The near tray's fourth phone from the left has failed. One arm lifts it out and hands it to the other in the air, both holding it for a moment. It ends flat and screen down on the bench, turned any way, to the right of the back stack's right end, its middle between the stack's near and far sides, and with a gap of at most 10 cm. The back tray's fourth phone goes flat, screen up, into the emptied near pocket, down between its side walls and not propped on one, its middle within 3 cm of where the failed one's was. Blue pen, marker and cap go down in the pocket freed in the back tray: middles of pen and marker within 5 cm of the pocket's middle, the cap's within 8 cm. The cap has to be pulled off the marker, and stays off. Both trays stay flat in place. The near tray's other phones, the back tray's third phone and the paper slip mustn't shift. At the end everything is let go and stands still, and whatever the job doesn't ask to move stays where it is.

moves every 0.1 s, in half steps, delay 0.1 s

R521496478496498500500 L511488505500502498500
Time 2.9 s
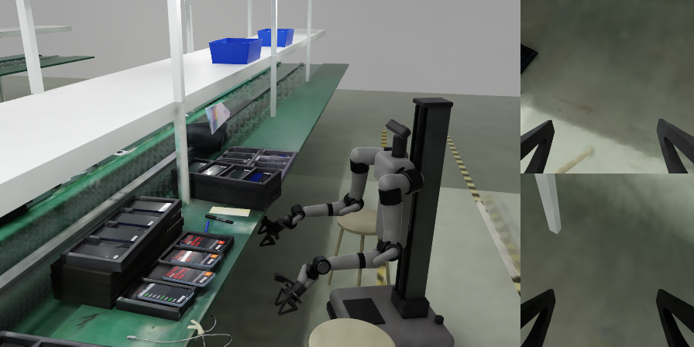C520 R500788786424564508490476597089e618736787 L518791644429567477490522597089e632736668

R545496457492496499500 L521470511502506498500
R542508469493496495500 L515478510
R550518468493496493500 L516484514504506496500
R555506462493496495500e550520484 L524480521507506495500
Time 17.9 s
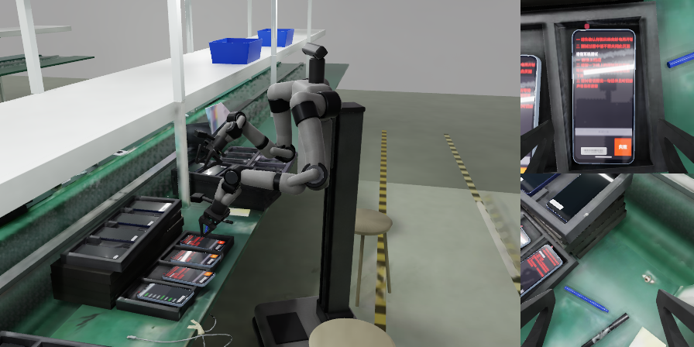C520 R439658697437571467455501589089e527657746 L451702641460591514534501594089e546639617

B510502501
B505502500
hold
hold
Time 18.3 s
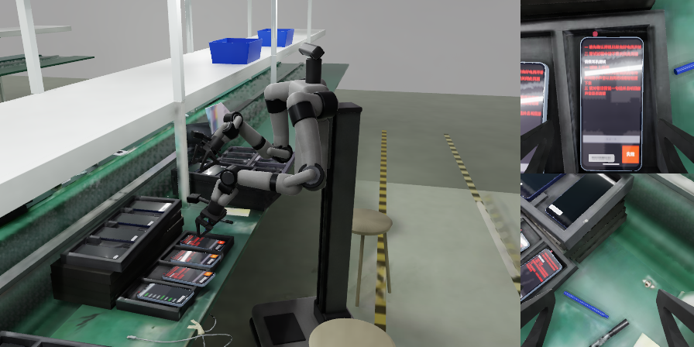C520 R437658695437571467454501589089e524657745 L449702640460591514534501594089e544639616

hold
L490518510500500500495
L482534517500502498495
L487526522
L484514517
L483518511
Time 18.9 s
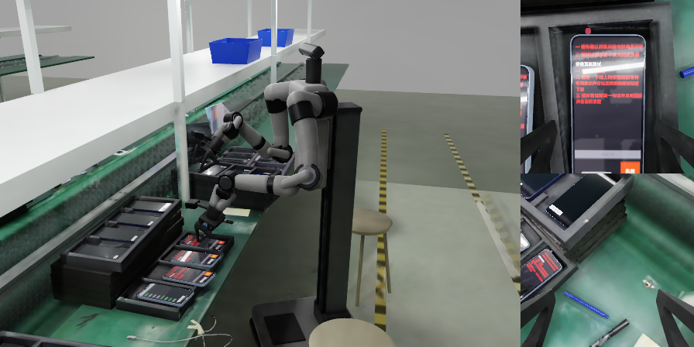C520 R437658695437571467454501589089e524657744 L447708642462591514535501594084e541640618

L488522516
L495514513
L494508509
L495510505
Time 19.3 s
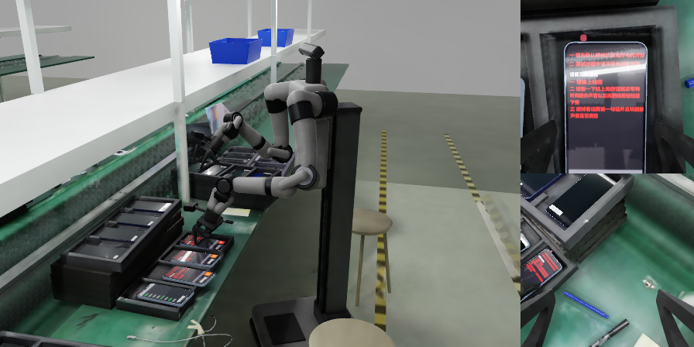C520 R437658695437571467454501589089e524657744 L445712643461591514535501594084e539641620

L499512506
L501512506
L499512506
L501514506
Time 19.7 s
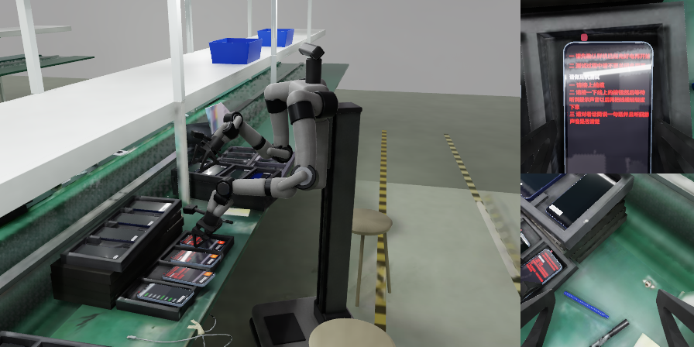C520 R437658695437571467454501589089e524657744 L445714643461591513534501594084e538641621

L502508509
L501500506
L501498506
L501498506502502500476
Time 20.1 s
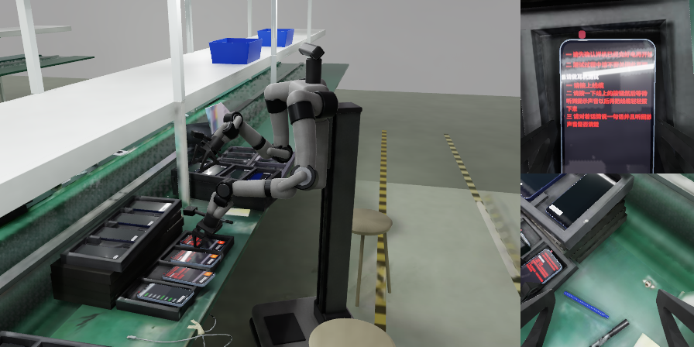C520 R437658695437571467454501589089e524657744 L445716643461591514535501594084e538641621

L501500506502502500476
L501498504502502500485
L501498504502502500485
L501498504502500500485
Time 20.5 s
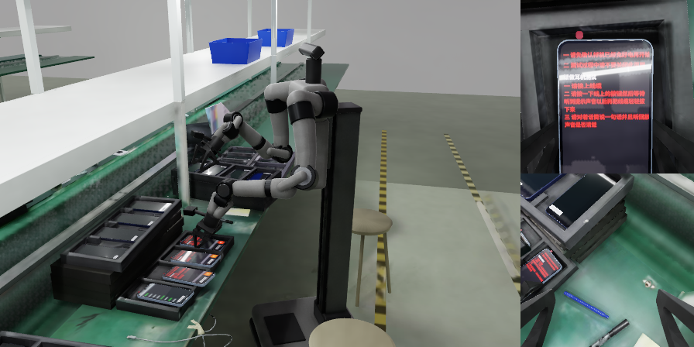C520 R437658695437571467454501589089e524657745 L445716643461591514535500594077e538641621

L499498506
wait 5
R498498498494498499500 L498484502
R499500496488496497500 L498472502
R499502494482494496500 L506448499502500500490
R498502489477494495500 L513430495504500501490
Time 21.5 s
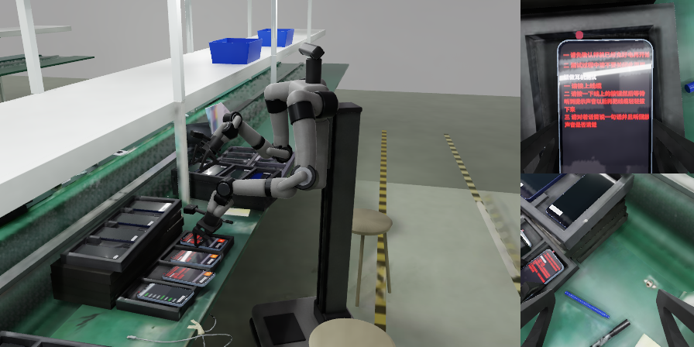C520 R436658696439570464454505588089e524657745 L445713645461591516536498593077e539641621

R497500493484498497500 L508450490
R498500489484496497500 L510472490514498503490
R497500487478494497500 L513474505528500504490
R496502491476494497500 L514466509535502508490
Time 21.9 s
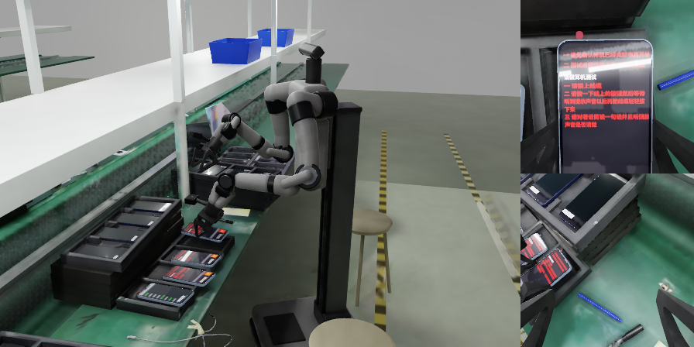C520 R436659695442567454451517586089e525658747 L446704646459588525536490593077e543640617

R500504490477494495500 L513464515537502508490
R498502489477494493500e511502498 L514466513537500508490
R498498489477494495500 L515468514538500506490
R498496489477494495500 L515468516538502506490
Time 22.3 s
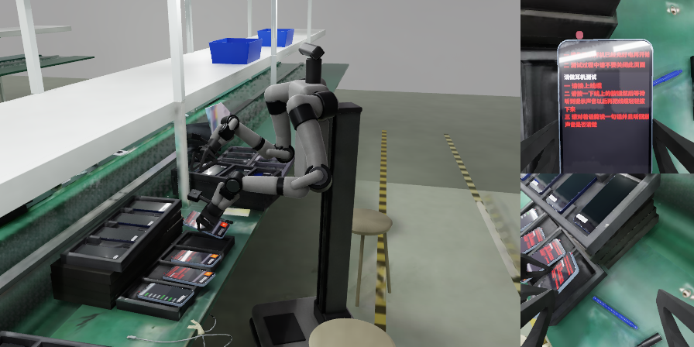C520 R436661694447562442449531580089e527658748 L448698650454574549538467586077e550640614

R499498487475494495500 L513466517537502508490
R498496489475494493500 L509464516537500508490
R500496490475494493500e500496518 L510464519538500506490
R502494490477494493500e500494527 L504464519538500504490
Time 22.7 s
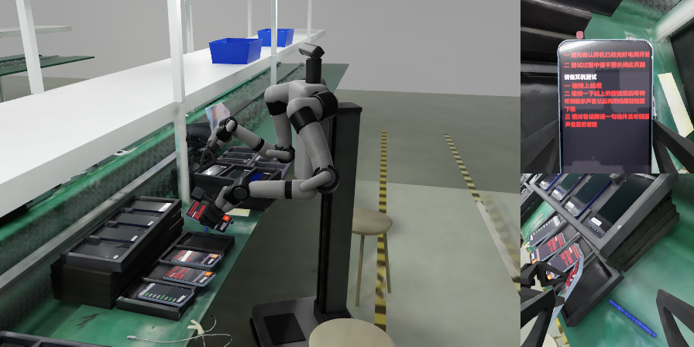C520 R436661692454554430447547571089e528659749 L450691655451555567542447574077e555641614

R501498494481496494500 L501466516538500504490
R499496496481498494500 L497464516538498504490
R500492490477494493500 L494462517538498502490
R502492490475494493500e497492522 L491462521540498503490
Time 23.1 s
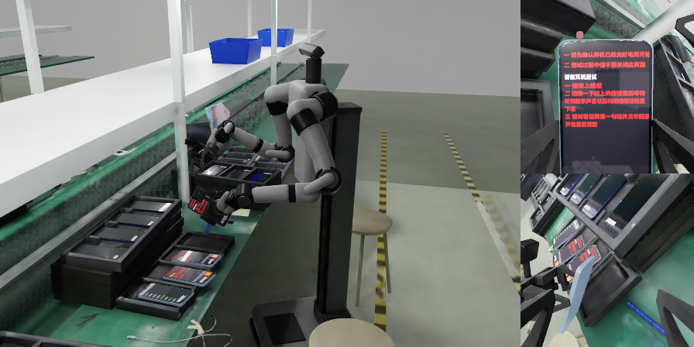C520 R437662691460547421448559562089e528658752 L450685659449534579543430557077e557643617

R502490492477496493500e496492526 L487458522540496503490
R503494497481496492500 L483458521539496500490
R501494496481496492500 L481458521541498501490
R502490492477494491500 L481458521541498499490
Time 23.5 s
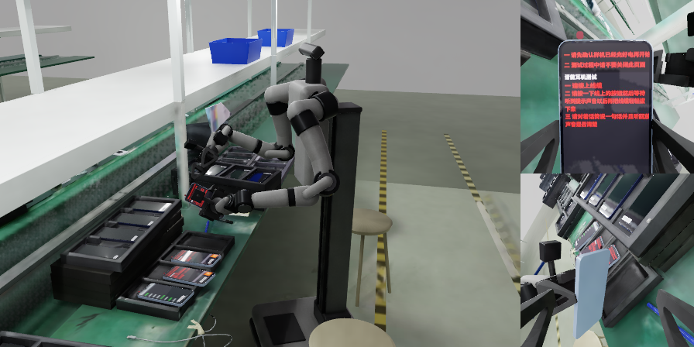C520 R438662689466538414451571550089e528658754 L447678664447510584543418537077e556647621

R504488493477494491500e494492517 L479458522540498496490
R502488492477494491500e493490521 L476454526542498497490
R501490494479494493500 L472450525541498499490
R501490494481496494500 L477456524537498498490
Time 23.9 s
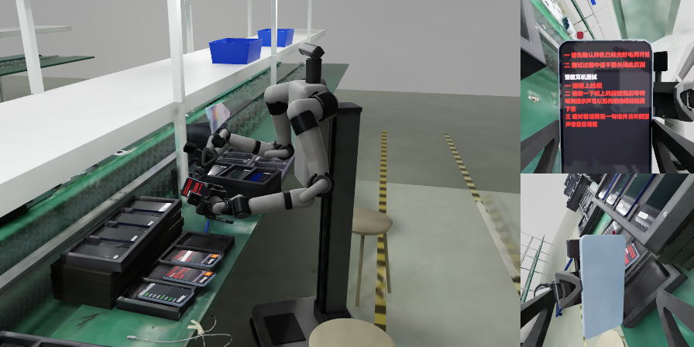C520 R440662688473526407455581536089e527657756 L443673667444488582540409514077e552650627

R501490494483496494500 L481462522533500499490
R499488496485498495500 L486468519527500500490
R497488497490500498500 L491474512516502499490
R497488497492500500500e495492515 L494480509513502499490
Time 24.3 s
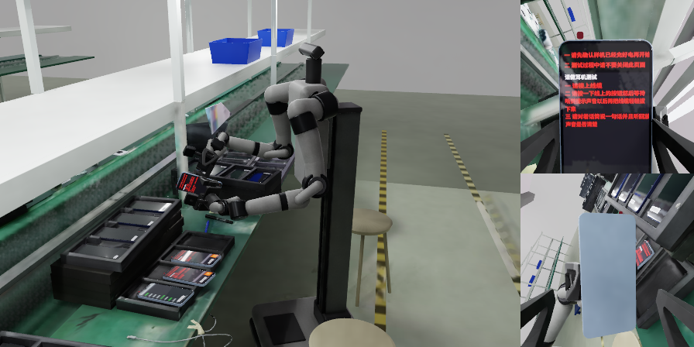C520 R441662687477519405458587527089e527657757 L439667671442472576539408497077e549653633

R497488495490498498500e494492517 L494478509515502499490
R498492498492498498500 L494476511515502499490
R501490494492498498500 L494476511515502499490
R501490494490498498500 L492478510515502499490
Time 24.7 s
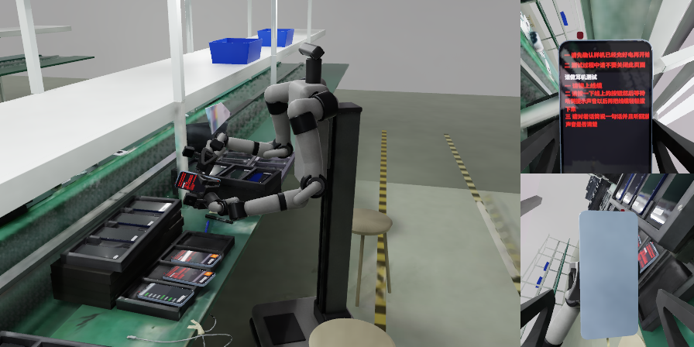C520 R440661688478515404459588523089e527656759 L438665673441467574539408489077e548653635

R501492494490498498500 L492480510515502499490
R499490494494498501500 L496482507510502500490
R499488496 L501486504e498502510
R497490495 L502488502
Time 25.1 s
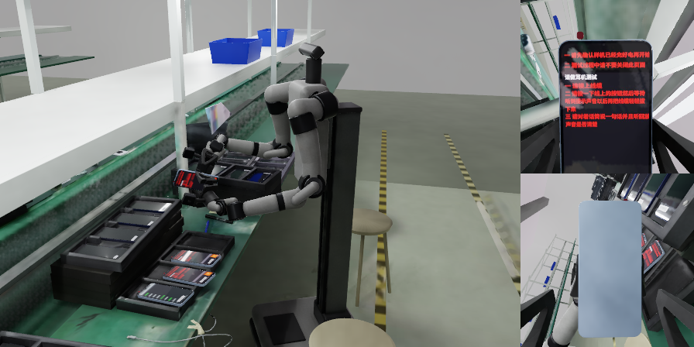C520 R441661687480512403461590520089e526656759 L436664674440462571538409483077e546654637

R497490497 L502490502
R497490497 L503494497
R498492498 L503494497
R498494498 L502494498
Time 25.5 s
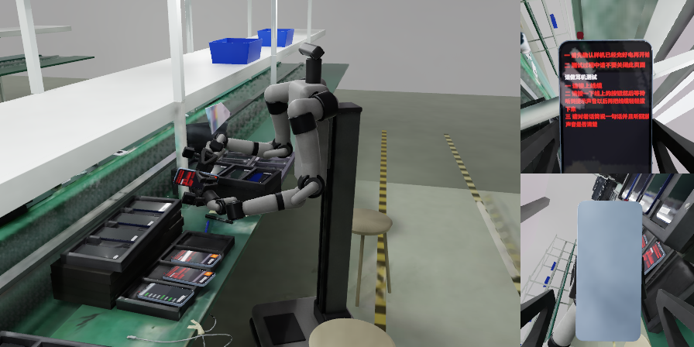C520 R441661687479512403460590519089e526656759 L436663675441461571538409482077e546654638

R500496498 L502494500
hold
hold
hold
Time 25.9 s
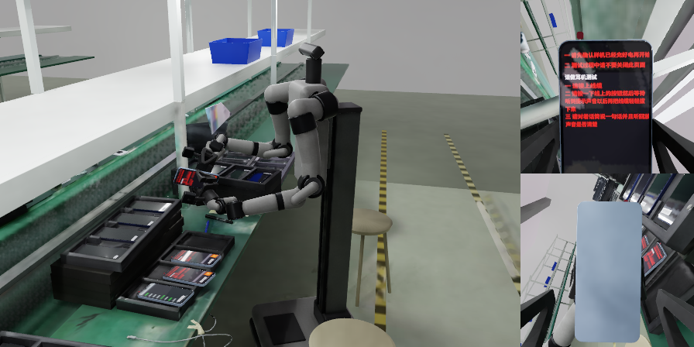C520 R441660687479511403460590519089e526656759 L436662675442461571538409481077e546654638

R506504483498502498500
R509510469
R509512467
R503512486
R500510490
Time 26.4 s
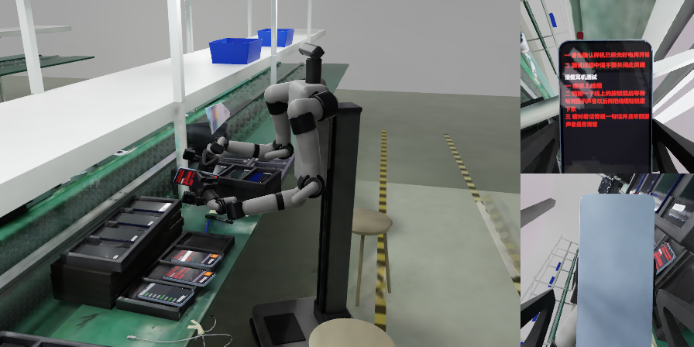C520 R442661681480508402460590516089e527657757 L436662675442461571538409481077e546654638

R501510486504502499500
R503510484
R502510492
R500510492
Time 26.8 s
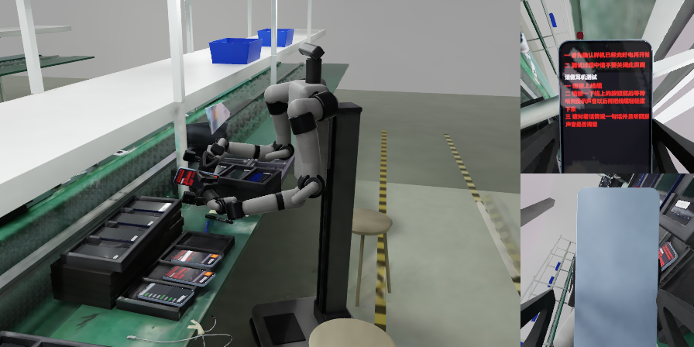C520 R443661679480509402460590516089e527657756 L436662675442461571538409481077e546654638

R503512488
R503510488
R503510488 L501498504
R504508493 L499498504
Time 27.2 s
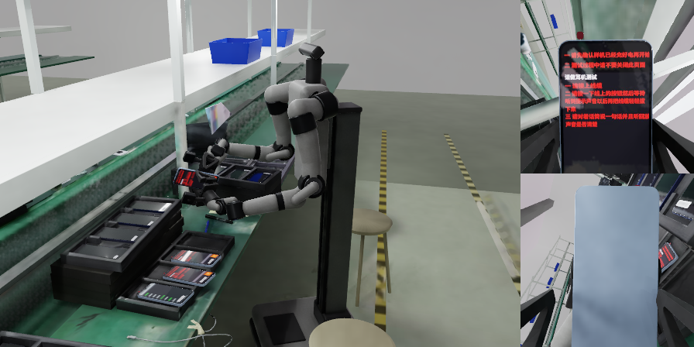C520 R443662677479509403460590517089e527657755 L436662673441461571538409482077e546654637

R503508497 L501496506
R503508497502500498470 L501496506
R503506497502500498470 L501496506
R507500495500500498484 L499498504
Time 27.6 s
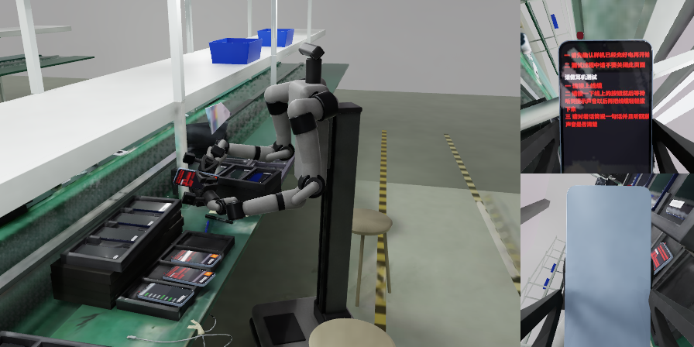C520 R442663677479511403460590519067e527657755 L436663673441462571538409483077e546654637

R505500497 L501494504
R507502497 L501494504
R507504497 L501494504
R507504497 L501494504
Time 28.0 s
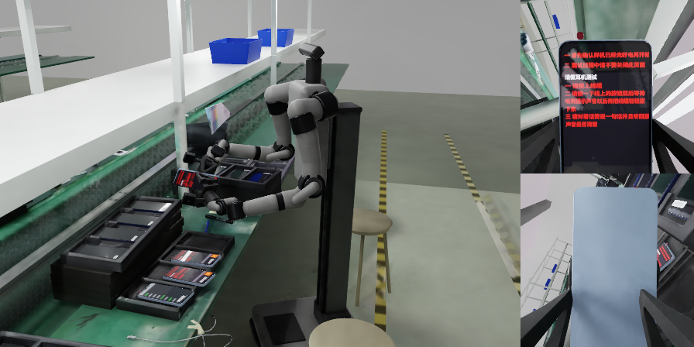C520 R443663677478510403460590519059e528657754 L436663674441462571538409483077e546654637

R507504497 L501494504
R507504497 L501494504
R505502497 L501492504
R505502497 L501492504
R507502497 L501492504
R507502497 L501492504
R505502497 L501492504
R505502497 L501492504
R505502497 L502492502
R503502505500498498531 L501492504
R504502511500498498531 L501492504
R504502509500498498518
R502508509 L500496500
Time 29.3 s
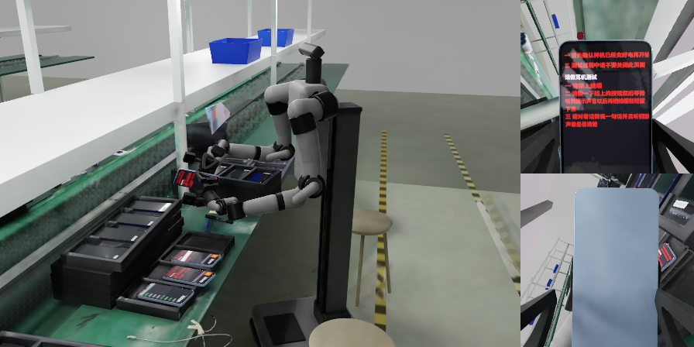C520 R443662677479510403460590518087e528657755 L436663674441462571538409483077e546654638

R500508508 L498494498
R501510504 L498494498
R502510498 L499494496
R504508493 L499496496
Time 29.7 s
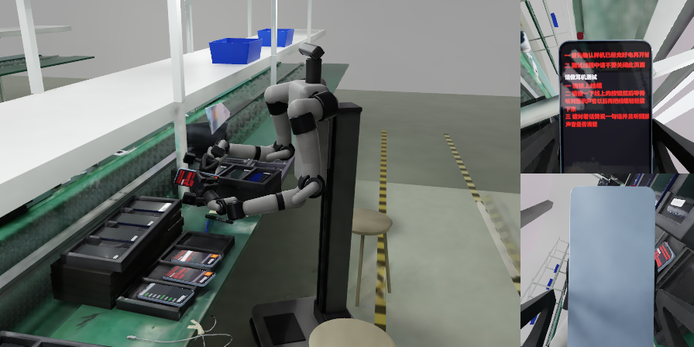C520 R443663678479510403461590517089e528657755 L437663675441461571538409482077e546654638

R504508491 L497498493
R504506493 L499498494
L499498496
R498504502 L500500498
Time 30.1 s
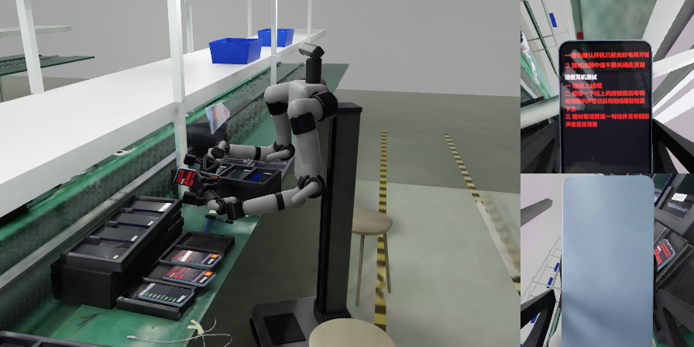C520 R443664677480510403461591517089e528657755 L437662675442461571538409481077e546654638

R498504502
hold
hold
hold
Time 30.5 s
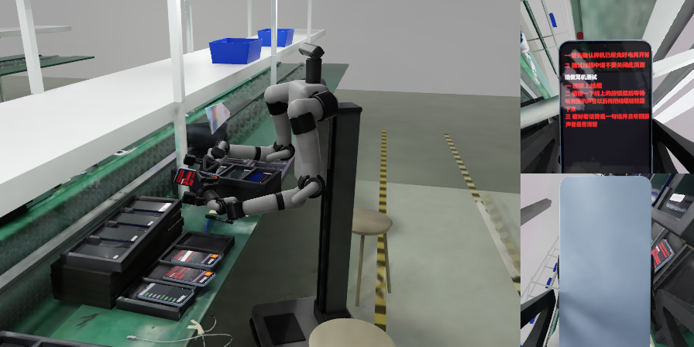C520 R443665677479511403461590518089e528657755 L437662675442461571538409481077e546654638

R500498500
R500498498
R500496498500500500471
R500496498500500500471
R500498498500500500484
R502496498500500500484
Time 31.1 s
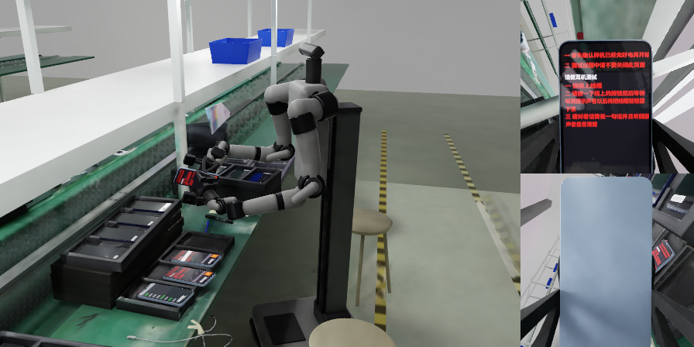C520 R443665676479510403461590518076e528657755 L437662675442461571538409481077e546654638

R502496498500500500484
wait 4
L500498500500500500515
L500498500500500500515
L500500500500500500512
R500494500
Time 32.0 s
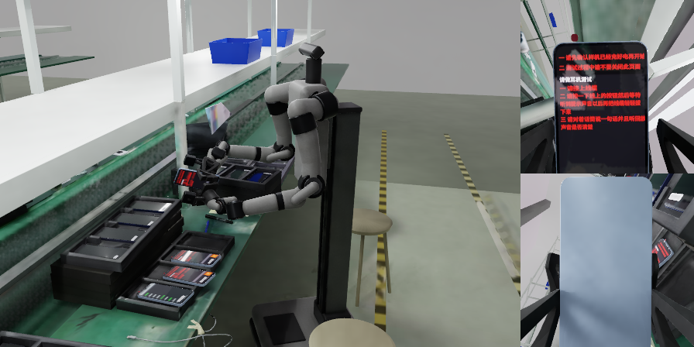C520 R443665676479511403462591519076e528658754 L437662675442461571538410481089e546654638

R500496500
R498496500
hold
L504502482
R498496500 L508508465
R494510511512502503490 L496510460487500495500
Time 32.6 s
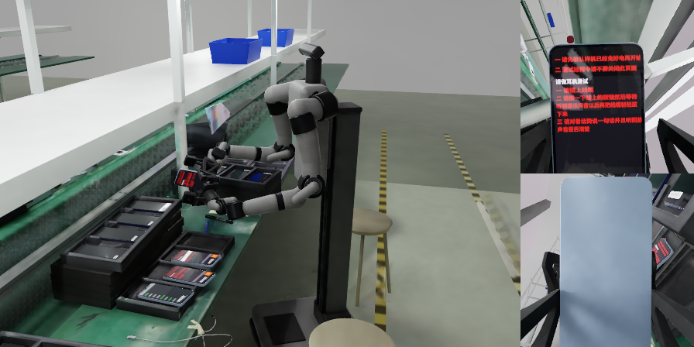C520 R444666676479511403462591519076e528658755 L437662673442459571539410480090e546654637

R487522522522504505490 L481506465473502490500
R483532533531504507490 L468500479466502487500
R481538539538504506490 L463496484464502486500
R481542541540504506490 L464496486462504486500
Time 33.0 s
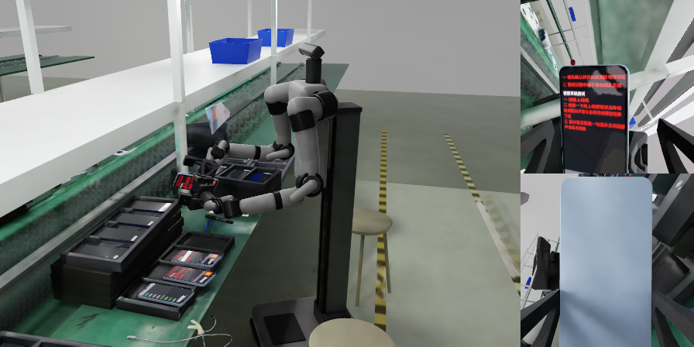C520 R441671680476525406460585533076e527657756 L434665668441476577532405495090e543651632

R483542541540504506490 L463494484462504488500
R485542542540504505490 L461494481462502488500
R485542542540504505490 L463496484462502486500
R484542535540502505490 L465502484462504486500
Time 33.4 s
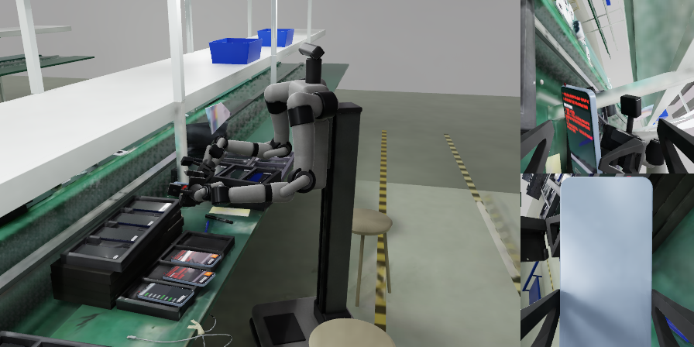C520 R436680689469549418459570558076e524655759 L426663665442502581524405519090e535646628

R483544533540502505490 L465500484462504488500
R479544532540502505490 L465500490462504488500
R479544532540502503490 L467500491462504488500
R476542527540502503490 L469504493461504490500
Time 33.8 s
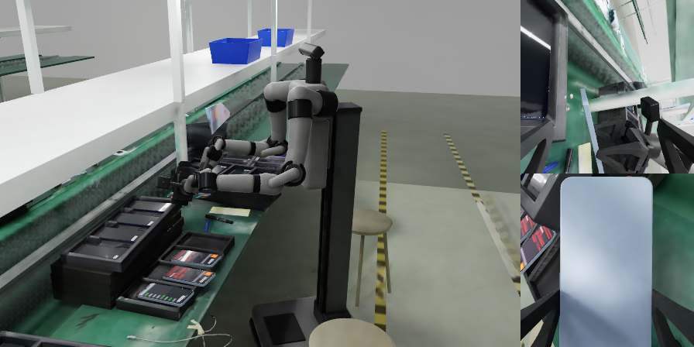C520 R431690695465568436458550576076e520653760 L420664661445528579516411543090e526638625

R472542525542502505490e475494472 L467504491460506494500
R471540520540502505490e475496462 L471506494462506494500
R473540511536502502490 L471504492462506496500
R471538510538502502490 L473506494460506495500
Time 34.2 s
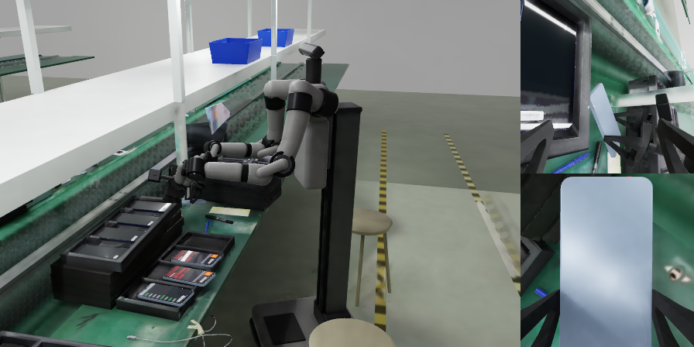C520 R425700701461583459458524588076e515652755 L414666660450550570514424564090e517630625

R466538515540504505490 L475508495460506497500
R476548509526502504490e487498458 L477504495465506499500
R484552501509502504490e502504464 L481506494471504500500
R497552493500500500490 L483506492475504501500
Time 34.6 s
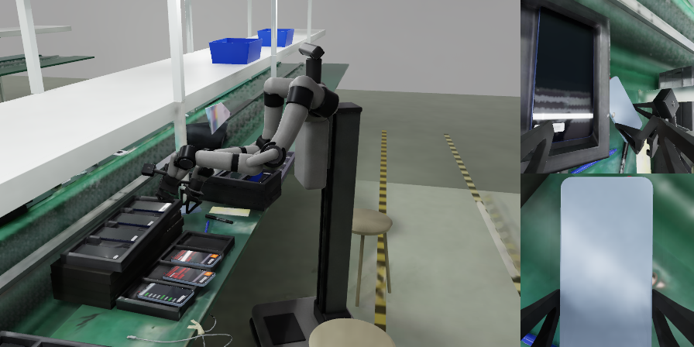C520 R420710703459589480459501591076e509650749 L409668659454566559516441579090e511623626

R500536500 L489504496482502500500
R500526502 L484504499477504503500
R494520499e509506479 L480510496465508503500
R497510497e511506478 L476512499460508504500
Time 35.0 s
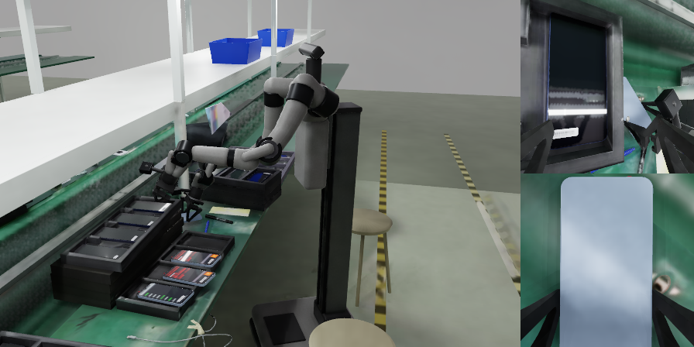C520 R421719704460590481459501591076e509651746 L407670658456575549519455587090e507620627

R499502494 L474504498464508507500
L482500498476504505500
R498496502500502502514 L487502495481504502496
R498496502500502502514 L485506493477504503500
